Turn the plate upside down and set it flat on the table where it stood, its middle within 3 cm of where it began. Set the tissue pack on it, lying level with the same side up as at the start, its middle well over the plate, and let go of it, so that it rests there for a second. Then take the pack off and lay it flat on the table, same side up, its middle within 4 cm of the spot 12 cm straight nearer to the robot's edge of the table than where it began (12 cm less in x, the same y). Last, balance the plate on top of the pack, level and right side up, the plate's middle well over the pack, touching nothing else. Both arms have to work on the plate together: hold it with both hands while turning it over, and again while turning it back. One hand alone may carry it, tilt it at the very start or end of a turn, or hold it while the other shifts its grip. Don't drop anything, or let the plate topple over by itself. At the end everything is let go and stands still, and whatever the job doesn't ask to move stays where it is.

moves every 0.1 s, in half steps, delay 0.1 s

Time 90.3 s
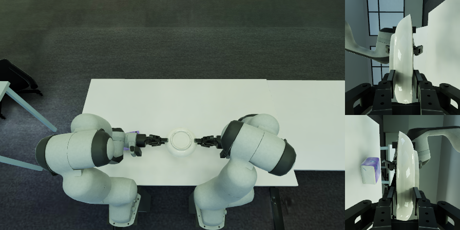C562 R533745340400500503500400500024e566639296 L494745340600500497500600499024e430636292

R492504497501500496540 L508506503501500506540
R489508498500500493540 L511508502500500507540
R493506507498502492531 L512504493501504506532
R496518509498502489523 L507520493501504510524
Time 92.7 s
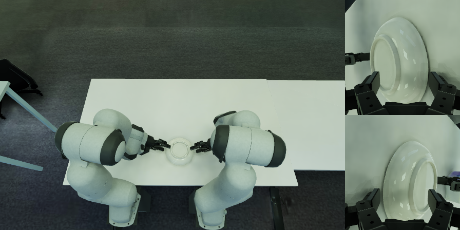C562 R536782339421560489440420498065e560638295 L492782342579560488440580504065e438638297

R514456507516486501500 L486460493514522497500
R511446505518480502500 L490452493519528496500
R514446504521478501500 L487448494521530497500
R516452505518482502500 L486454493518526498500
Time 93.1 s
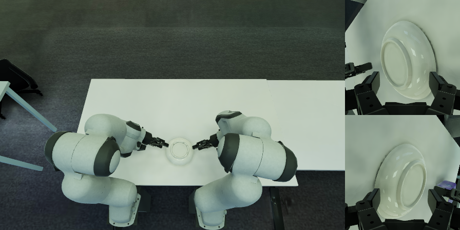C562 R538771340422561485444422473065e564636284 L490771343577561482444578528065e435635287

R511456505513486502500 L488462492516522498500
R509474504507490500500 L490480489508516498500
R507482507506496499500 L493488493504510498500
R506492506 L493496493501506498500
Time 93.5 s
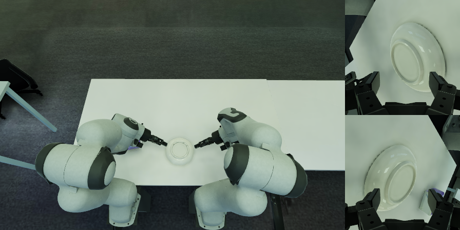C562 R539766340423562482447423464065e566635277 L489766342576562480447577537065e434634281

R504496505 L496498495
R505498503 L497500493
R504498505 L497502493
R504498505 L497502493
R504498505 L497502493
R504498505 L497502493
R504498505 L497502493
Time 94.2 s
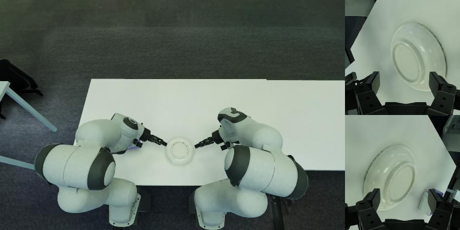C562 R539766340424562482447424464065e566635277 L489766342576562479448577537065e434634280

R504498505 L496502495
R501498506 L497502498
R499498504
hold
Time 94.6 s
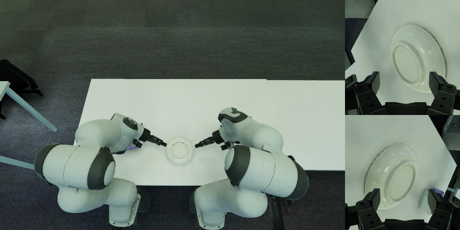C562 R539766340423562483446424464065e566635277 L488766342576562479448577537065e433634280

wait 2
R492498505500498500491 L493498500502502501491
R482496505503494499491 L484494502503504502491
R460492510506486499493 L463490505505510503493
R445490514508480498500 L451486506508514503500
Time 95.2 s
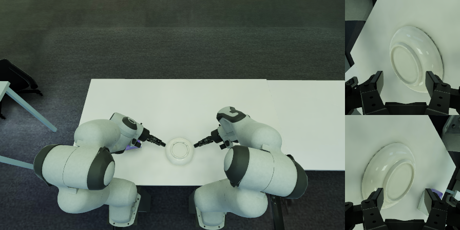C562 R536765341424562480448424460056e565635277 L485765342574563477449575542056e433634280

R436490518509476497500 L440488508507516504500
R435494520510476495500 L438490507508516505500
R446498517508480495500 L448492507507514504500
R444498516507480497500 L448492507508512503500
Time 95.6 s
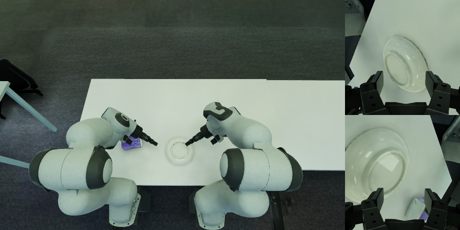C562 R522763344431566472454429446056e562635279 L472763344569567473451571552056e431634279

R440498518509476497500 L445494504507516504500
R441498517509478497500 L446494506507514504500
R443500518508480495500 L445494507507514504500
R443502518507478497500 L442498508508516505500
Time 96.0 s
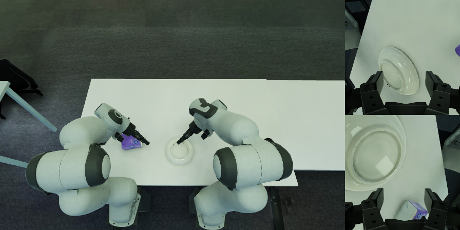C562 R510762347438570465463434435056e557635283 L461762346564571470455566561056e430634279

R443502518507478497500 L448498507507514504500
R441504517508476495500 L447498508508514503500
R443502518509476497500 L445502507509516504500
R446502517509478497500 L448502507507514504500
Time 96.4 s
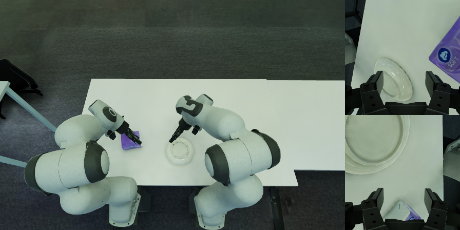C562 R497762350446574459474439425056e551636288 L449762347558575468461560570056e428634280

R444506516509478497500 L448500507505514503500
R445506519509476497500 L444502509507516504500
R446504517508478495500 L447500508507512504500
R443504518508478495500 L448500507507512504500
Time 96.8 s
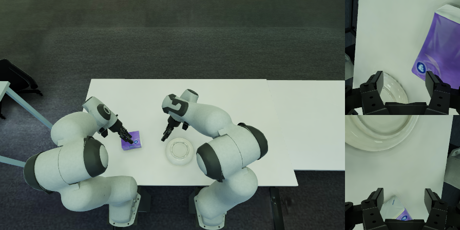C562 R484762354455578456487445417056e545638293 L437763349552578466466555576056e427635282

R446506517508476495500 L446502506508516505500
R445504519508478495500 L447504508508514505500
R443508518508478495500 L449504509508514503500
R449508517508478495500 L451506509508514503500
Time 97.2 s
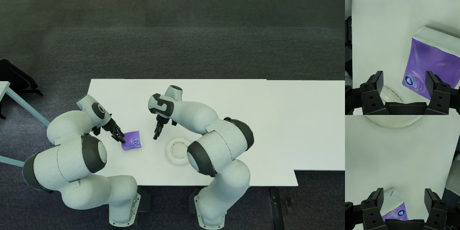C562 R471764357466582454502452412056e537642299 L425763350545582466475549583056e426635284

R451504516507480497500 L451504509507512504500
R470504509504488498500 L471502505505508503500
R482504510504492498500 L481502504503506502500
R482504510504492498500 L481502504503506502500
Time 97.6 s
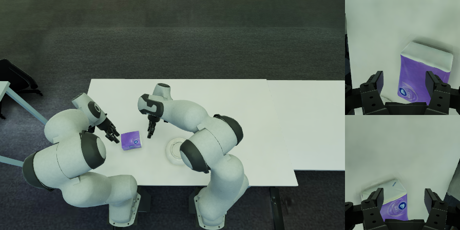C562 R464764359472584454509455411056e532645302 L418764351541584466479546586056e425635285

R473504509504490498500 L476502504503506502500
R480506506501492498500 L481502504
R487502506501494498500 L486502503502504501500
R491500506 L488502504
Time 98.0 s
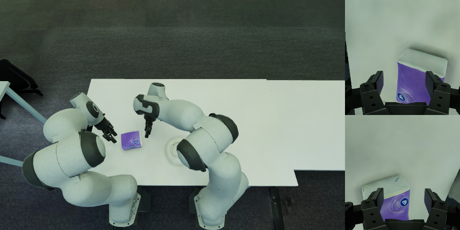C562 R460764360475585454514457411056e530646303 L414764352539585465481544588056e425635286

R488502504501494498500 L491500503503504502500
R488506504501494498500 L489500502
R487504506501494498500 L489502502502504501500
R493502503 L492500502
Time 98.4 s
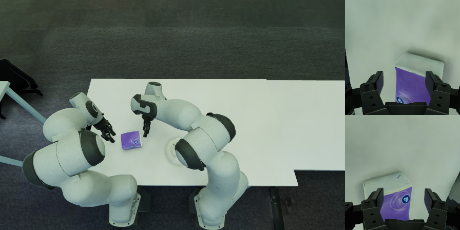C562 R458765361477586454517457411056e529647304 L412765352538586466483543589056e424635287

hold
hold
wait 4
R499510502 L504510498502498501500
R497520501500496500500 L505520496500496500500
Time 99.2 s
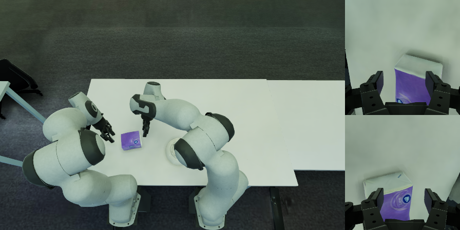C562 R458765361477586454517457411056e528648305 L412765352538586466483543589056e424636288

R493542503 L508542495500494500500
R489556502502496501500 L508556498501494498500
R487566501 L508570503
R488568500 L511572502
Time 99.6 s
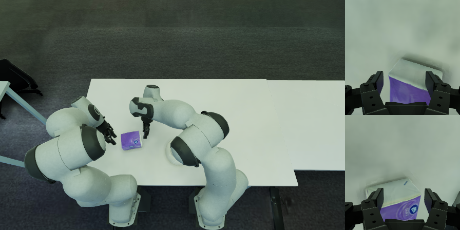C562 R457776361479586454519457412056e524651309 L413775351539586467480543588056e423637293

R493540500 L507544504
R488524500 L511526505
R484514499 L513518506
R476514496 L522518507
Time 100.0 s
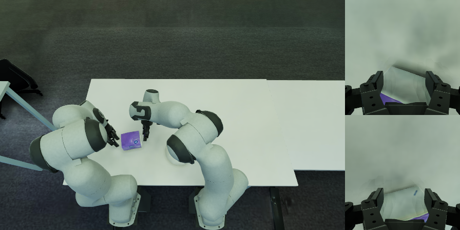C562 R454784361479586454520457412056e521655312 L416783352539586467480543588056e423639300

R473512494 L529514507
R476492496 L522494507
R485484497 L514484504
R489468495 L512470500
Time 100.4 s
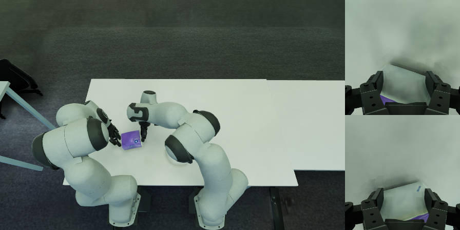C562 R452784361479586454520458412056e520656312 L418783353539586468481542589056e424639299

R489456495 L510460499
R489440495 L510444499
R489434495 L510436499
R489448495 L510450499
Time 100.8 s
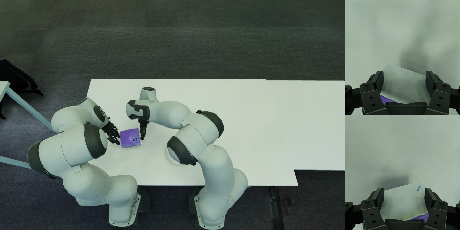C562 R452772361479586454520458412056e523652309 L418771353539586468480542589056e424636292

R489466495 L510468499
R489490495 L510492499
R489496495 L509498501
R489498495 L511500502
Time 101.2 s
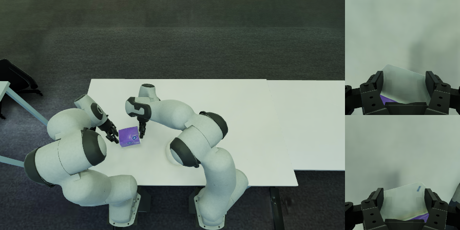C562 R452769360479586454520457412056e525650307 L418769353539586467480542588056e425635288

R491496496 L511500502
R491496496 L511500502
R489496495 L511500502
R489496495 L511500502
R488496497 L508500503
R488496497 L508500503
R488496497 L508500503
R488496497 L508500503
R488496497 L508500503
R488496497 L508500503
R498496492 L519500500500500500500
R509496489500504500500 L529500500500502500500
R535496482502510501500 L552498498500508500500
R550496478501514503500 L567498496500510500500
R536496481501510503500 L554500497500506500500
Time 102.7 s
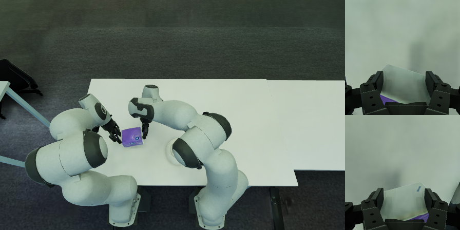C562 R462769358477586455514457411056e529647304 L428769352536586464486543589056e427635287

R533498483501508503500 L553502496501506498500
R536498481501510503500 L555500496501508498500
R558498473501514503500 L578498494501512498500
R537494484502510504500 L559498498500506500500
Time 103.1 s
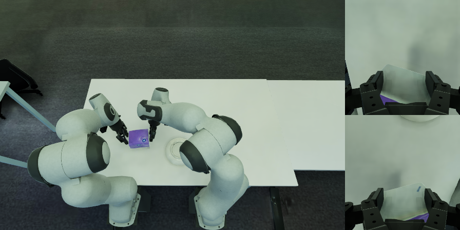C562 R472769354475586456508457410056e534643300 L438769351534586462492542590056e429635286

R530496484502510504500 L551500495500506500500
R536498481501512503500 L557502494501508498500
R560498474501514503500 L581500493501512498500
R539494485502510504500 L560500496501506498500
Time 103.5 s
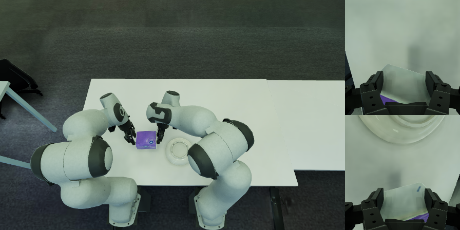C562 R483769351471586458502457410056e541639294 L449769350531586460499542591056e431635285

R529494485502510504500 L551498495498506499500
R538498482501512503500 L560500496499508497500
R560498477501514503500 L583500494500512500500
R540496486502510501500 L562500497500506500500
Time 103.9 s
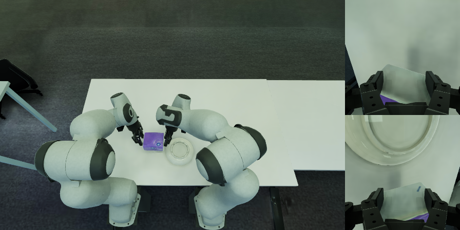C562 R495769347467586461495457410056e547637288 L461769348528586458506542590056e433635285

R530494486502510501500 L553498496498506499500
R539496485502512501500 L562500497499508497500
R562498478502514501500 L585500494499512497500
R540496486502510501500 L565500495500508500500
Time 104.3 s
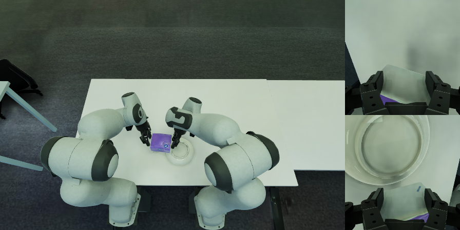C562 R506769343465586463488457411056e553635282 L473769347524586456512542590056e436635287

R529494488502510501500 L553498496498506499500
R539496487502512501500 L563498495499508497500
R556496479503514502500 L581498493499512497500
R540496486503510502500 L564500494500508500500
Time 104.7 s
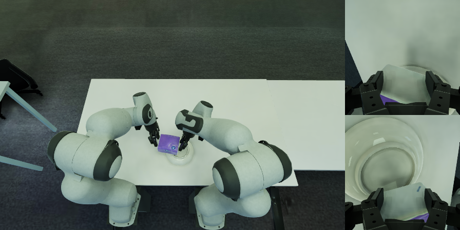C562 R518769339462586466481457412056e558634276 L484769346521586454519542589056e438636290

R522496493502506501500 L544500495498504499500
R517496496500506500500 L540500497498504499500
R520496494501508503500 L544498495
R516494494501506503500 L538498496500504500500
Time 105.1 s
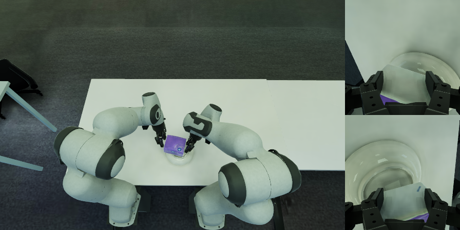C562 R525769337460586468477457413056e561634271 L491769346519586453523542588056e440637292

R508494495 L529498495
R504496498502504501500 L525500498
R497496501 L520500499
R498496499 L521500497499502497500
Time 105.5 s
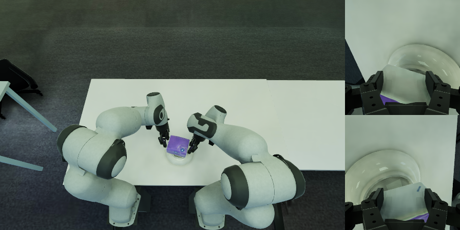C562 R527769336460586469476457413056e562634269 L494769345518586453524542587056e441637293

R500496500 L523500498
R506496499502504501500 L528500497
R504496498 L525498498498500499500
R497496501 L518498498
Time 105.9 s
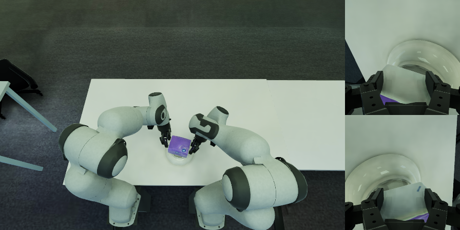C562 R529769336460586470474458413056e563634267 L496769345518586453526542587056e442637294

R491496503 L513498499
R490496505 L510500499
R489496502 L510500499
R489496502 L510498499
R489496502 L510498499
R489496502 L510498499
R489496502 L510498499
R489496502 L510498499
R489496502 L510498499
R489496502 L510498499
R489496502 L510498499
R489496502 L510498499
R489506502 L510508499
R488516504 L510518499
R490526505 L510528499
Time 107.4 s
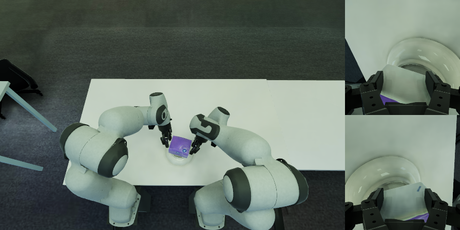C562 R530771335460586470474458413056e563634268 L497770345518586452526543587056e443638295

R490528505 L510530499
R502518501 L501520503
R511508498 L488512507
R519488496 L478492507
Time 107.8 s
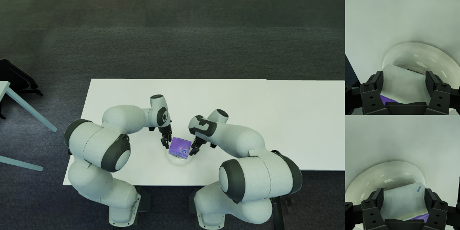C562 R531775335459586470474458413056e562634270 L496775345518586452525543587056e443638297

R524474492 L472476510
R517450492 L480452506
R507438493 L488438504
R502452497 L492452502
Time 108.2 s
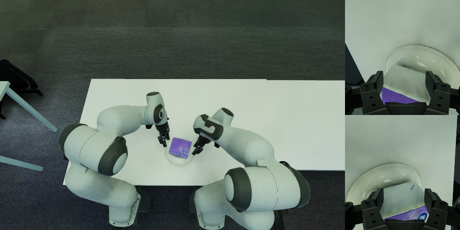C562 R534766335459586471474458413056e564635264 L493766346519586452526543587056e441637293

R502470497 L491470503
R502494497 L493494503
L495500504
L496502502
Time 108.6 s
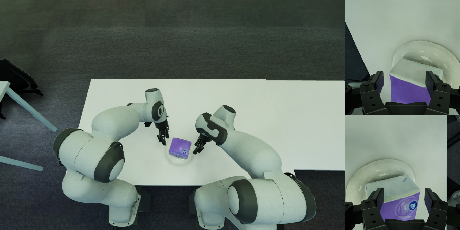C562 R534762334459586470474458413056e566635258 L493762346519586452526543587056e440636290

L496502502
L496502502
L496502502
L496502502
L496502502
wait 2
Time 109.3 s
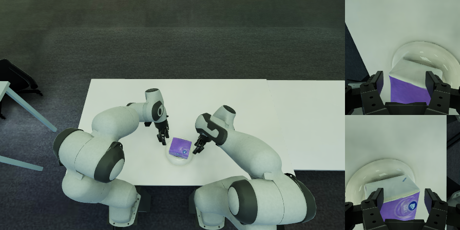C562 R534762334459586470474458413056e566635258 L492763347518586452526543587056e440636290

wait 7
R499508502 L500508500
R499516502 L503516499
R496540502 L504538498
R496556502 L508554498
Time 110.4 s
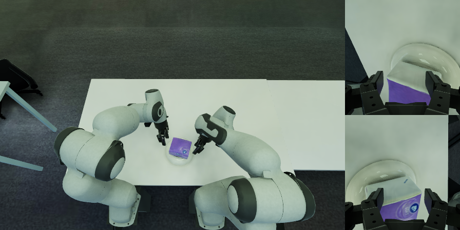C562 R534766334459586471474458413056e565635261 L492766347518586452526543587056e441637293

R492556505 L512554496
R488542507 L516542498
R480518509 L522516495
R475506510 L529502492
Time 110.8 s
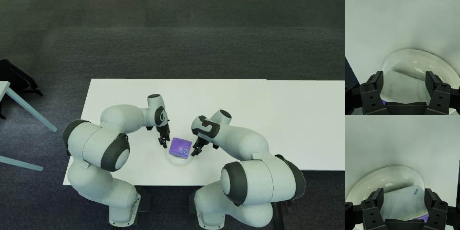C562 R532775335459586470474458413056e562634271 L494776346518586452526543587056e443639298

R477496509 L526492493
R484492506 L519488496
R491480503 L511478498
R491468503 L512466496
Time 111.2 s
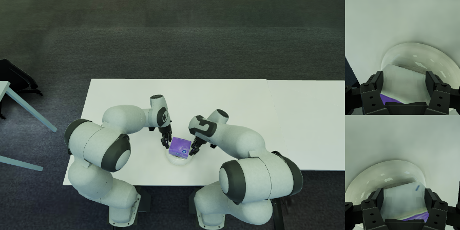C562 R530774336459587471474458413056e562634271 L497774345518586453526542587056e443639297

R491466503 L512464496
R492472502 L512472496
R492486502 L512486496
R492492502 L512492496
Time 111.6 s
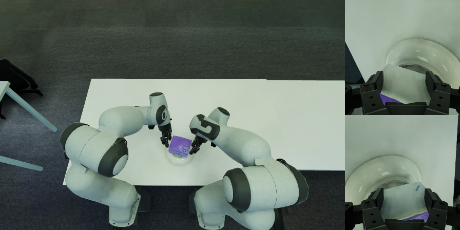C562 R529769336459587471474458413056e563634266 L497769345518586453526542587056e442638294

R491496503 L512496496
R491496503 L512496496
R491496503 L512496496
R491496503 L512496496
R491496503 L512496496
R491496503 L512496496
R492496505 L512496496
R492496505 L512496496
R492496502 L512496496
R492496502 L512496496
R492496502 L512496496
R482498502 L503496492
R473498501499498502500 L492496490500496500500
R448498499499494502500 L466496483500492500500
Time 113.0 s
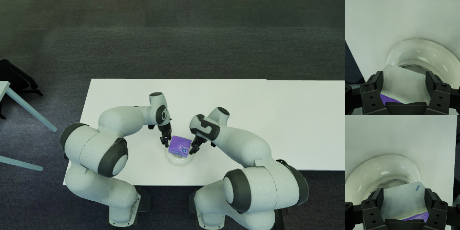C562 R527769335460586470476458412056e563634267 L494769344518586453524543587056e441637292

R431498500499490502500 L448496481501488498500
R445498500500494500500 L465496484499492497500
R450500501500494500500 L468498486499492497500
R443500499499492502500 L463498483498490499500
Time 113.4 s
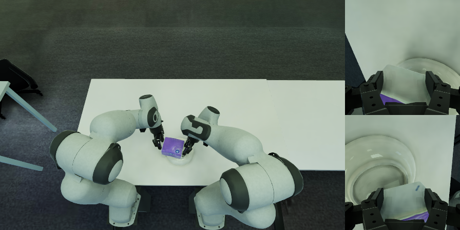C562 R518769335462587468480458411056e560634270 L485769342520586454520543588056e438635286

R420500498499490502500 L439498477499486497500
R442500501499494502500 L462494485502492497500
R450498501499494502500 L470496488501492498500
R441498500499492502500 L462498485498490499500
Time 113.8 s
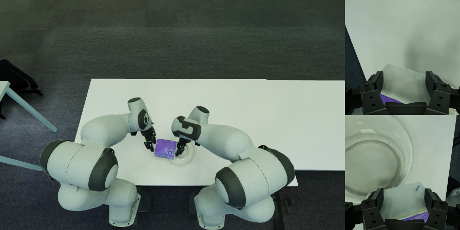C562 R508769334464586465486458410056e557634274 L474769339524586456514542590056e435634280

R416498498499488502500 L436500477498488499500
R439500498499492502500 L460496484501492498500
R448498499499494502500 L468494486501492498500
R439498498501492503500 L459496485500490500500
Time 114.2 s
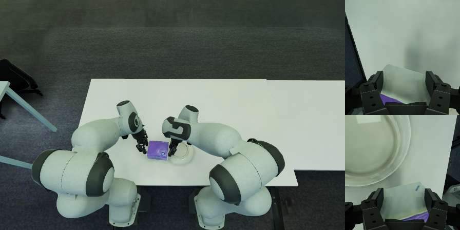C562 R495770333467586462494458410056e552635278 L461770335527586458507542590056e433634274

R414498496499490502500 L436498477498486499500
R439500498500494500500 L459498485499492497500
R445498500499494502500 L469496489499492497500
R436496499499492502500 L459498485500490500500
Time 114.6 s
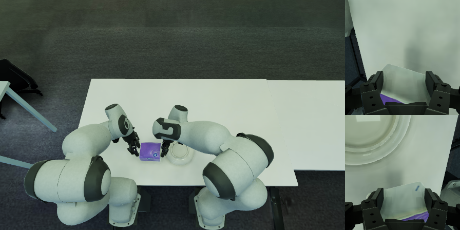C562 R483770332469587460499458409056e547636282 L449770332530586459500543590056e431634269

R413500494499488502500 L438498478500488500500
R438502496499492502500 L460496484501492498500
R444498497499494502500 L467496488499492497500
R435496498499492502500 L458498487498490499500
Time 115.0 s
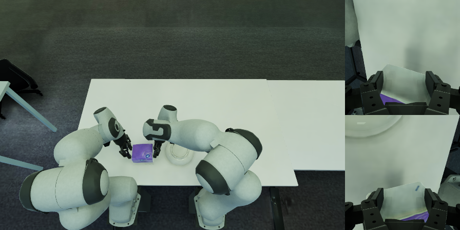C562 R474770331472586458505458409056e542637286 L439770330532587462495542591056e431634266

R412498495499490502500 L437498480498486499500
R438502496498494499500 L461496487499492497500
R444506497500494500500 L470504488499492497500
R436510496499490502500 L461512487498490499500
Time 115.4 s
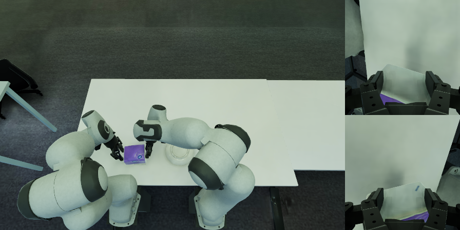C562 R462771330475587457510458410056e536639290 L428771326535586463489542590056e430634265

R427514495499490502500 L450516484501490498500
R443536496 L468534491501492498500
R462552499500496500500 L486554496498494499500
R472552499 L498556496
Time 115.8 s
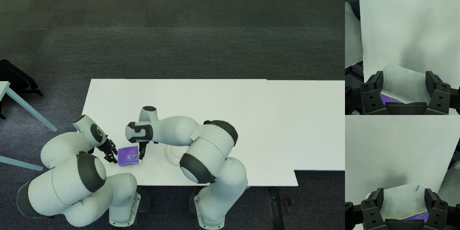C562 R452780329478586455516457411056e529644296 L418780323536586465484543589056e427634272

R478540500 L502540501
R495516504 L502514504
R503508502 L497510501
R518500505 L481500497
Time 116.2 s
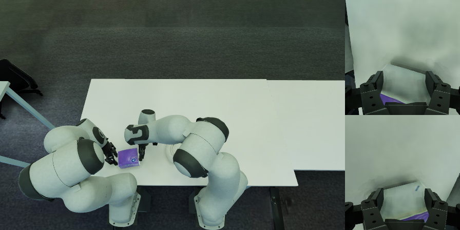C562 R451784330477586455516457411056e526645299 L417784323537586465484543589056e425634279

R533492507 L466490497
R528460504 L472458496
R514436500 L489434498
R504422498 L500418500
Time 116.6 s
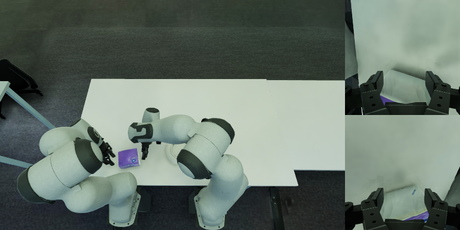C562 R456776331477586455516458411056e531643296 L412777323538586466484543589056e426634274

R507428500 L495422497
R511452502 L495446497
R506470502 L498466499
R503492499 L501490498
